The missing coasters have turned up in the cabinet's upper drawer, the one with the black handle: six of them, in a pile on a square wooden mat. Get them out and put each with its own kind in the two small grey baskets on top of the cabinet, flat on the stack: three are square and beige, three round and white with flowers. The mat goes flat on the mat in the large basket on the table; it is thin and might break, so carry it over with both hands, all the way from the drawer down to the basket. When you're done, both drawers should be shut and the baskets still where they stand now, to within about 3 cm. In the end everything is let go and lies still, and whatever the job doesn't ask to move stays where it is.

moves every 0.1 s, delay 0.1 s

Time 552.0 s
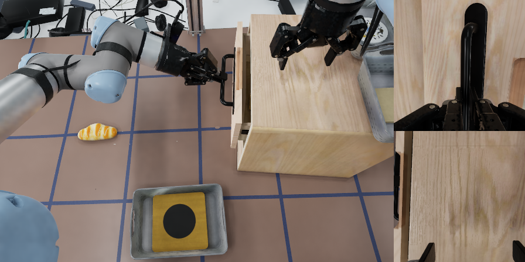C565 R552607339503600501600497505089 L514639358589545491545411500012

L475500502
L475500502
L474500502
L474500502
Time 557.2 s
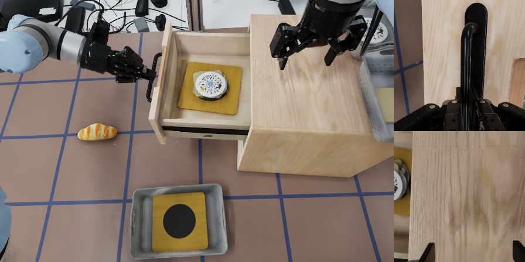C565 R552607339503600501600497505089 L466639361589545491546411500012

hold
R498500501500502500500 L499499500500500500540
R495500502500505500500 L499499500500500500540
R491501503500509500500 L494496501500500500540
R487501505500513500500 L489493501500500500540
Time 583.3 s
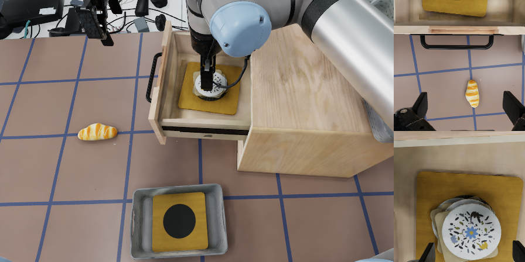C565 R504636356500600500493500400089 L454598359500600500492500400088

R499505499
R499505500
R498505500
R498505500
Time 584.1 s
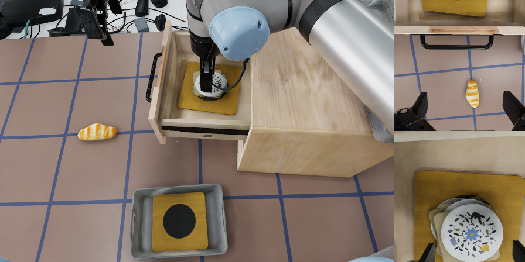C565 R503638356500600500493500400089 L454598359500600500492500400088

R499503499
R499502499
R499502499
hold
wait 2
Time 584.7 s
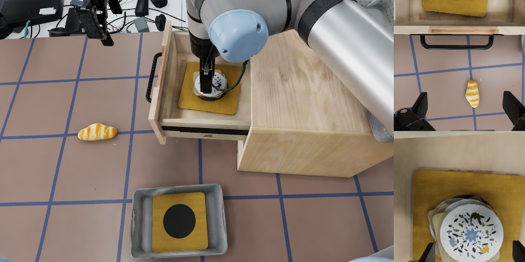C565 R503639356500600500493500400089 L454598359500600500492500400088

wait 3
R502505500
R506516500
R508522500
R507519501
R506513501
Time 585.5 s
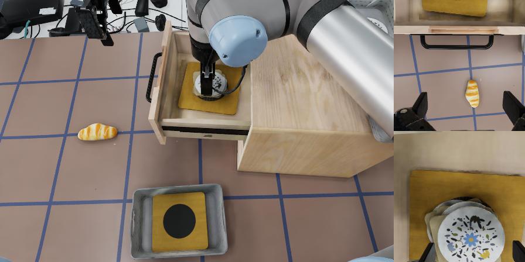C565 R504643356500600500493500400089 L454598359500600500492500400088

R504507501
R502503500
hold
hold
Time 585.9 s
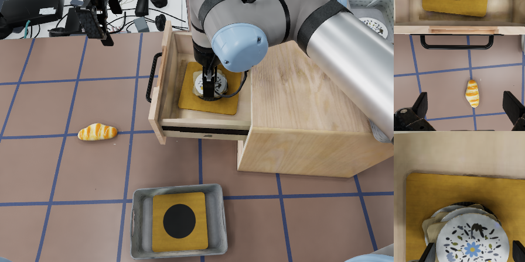C565 R505645356500600500493500400089 L454598359500600500492500400088

hold
R500498500
R500498500
R500498500
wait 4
R500500501500500500487
R500500500500500500487
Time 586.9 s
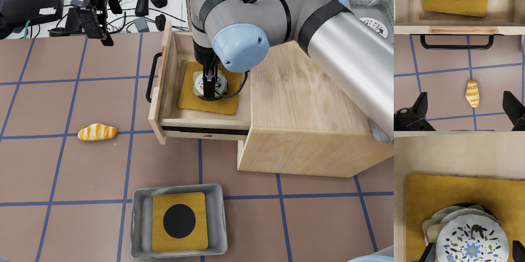C565 R505644356500600500493500400089 L454598359500600500492500400088

R500500500500500500487
hold
R500501500500500500495
R500501500500500500495
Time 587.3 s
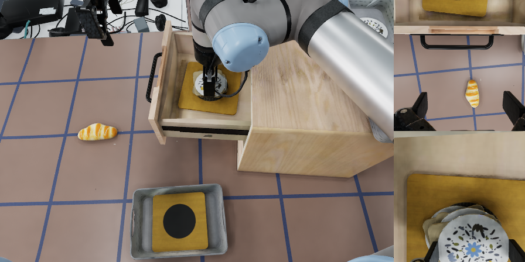C565 R505644356500600500493500400081 L454598359500600500492500400088

R500501500500500500495
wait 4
R500495500
R500489500
R501475500
R502462500
R504446500
R506434499
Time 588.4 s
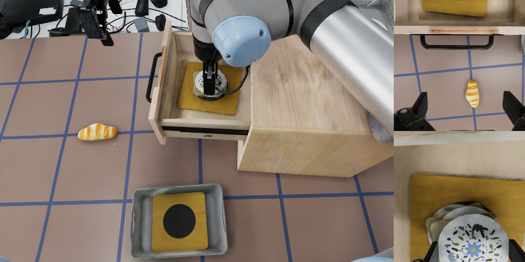C565 R505639356500600500493500400081 L454598359500600500492500400088

R507428499
R508426499
R507434499
R506443499
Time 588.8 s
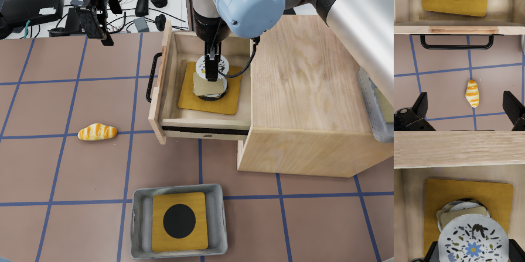C565 R507622356500600500493500400081 L454598359500600500492500400088

R504460499
R503474499
R502485500
R501493500
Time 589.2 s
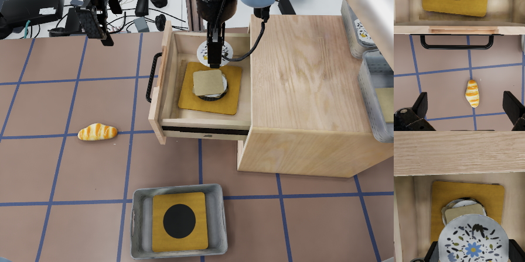C565 R508613356500600500493500400081 L454598359500600500492500400088

R500497500
hold
hold
R500503500
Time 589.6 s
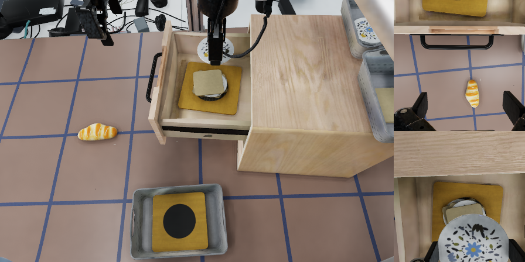C565 R508611356500600500493500400081 L454598359500600500492500400088

R500503500
R500503500
R500502500
hold
hold
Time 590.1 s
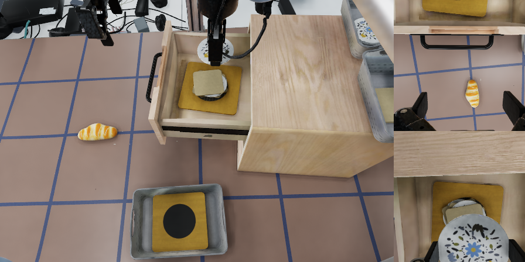C565 R508612356500600500493500400081 L454598359500600500492500400088

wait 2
R511496506
R542489521
R588478539
R639466553
R623470545
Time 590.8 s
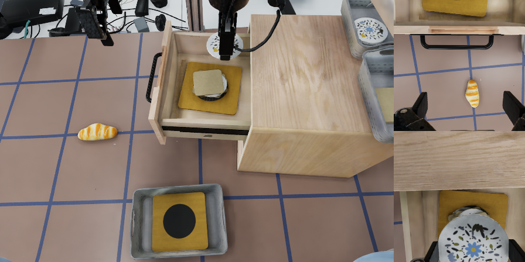C565 R520609362500600500493500400081 L454598359500600500492500400088

R594477532
R617473529
R647467525
R626472519
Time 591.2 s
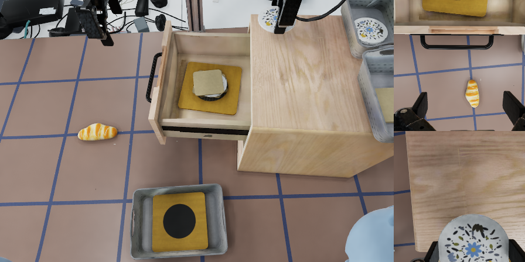C565 R550602371500600500493500400081 L454598359500600500492500400088

R641469512
R598478505
R598478499
R579482496
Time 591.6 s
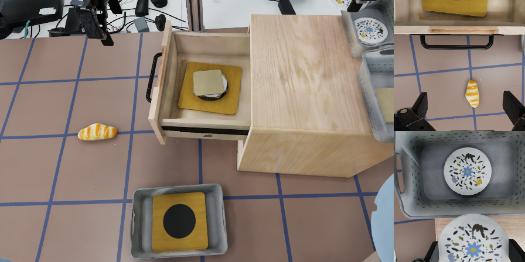C565 R583595374500600500493500400081 L454598359500600500492500400088

R554488496
R531493497
R512498499
hold
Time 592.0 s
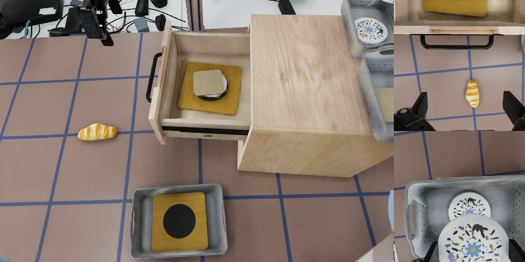C565 R598591373500600500493500400081 L454598359500600500492500400088

R494501501
R492502501
R491502501
R492501501
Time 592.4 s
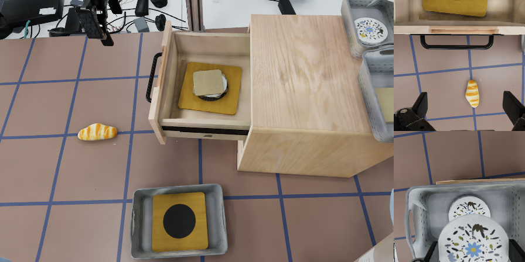C565 R599591373500600500493500400081 L454598359500600500492500400088

R495501501
R498501500
hold
hold
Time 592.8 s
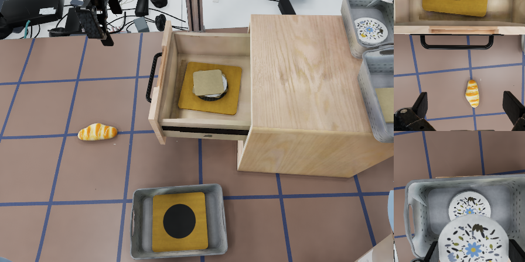C565 R597591373500600500493500400081 L454598359500600500492500400088

R502500500
R502499500
R502499500
R502499500
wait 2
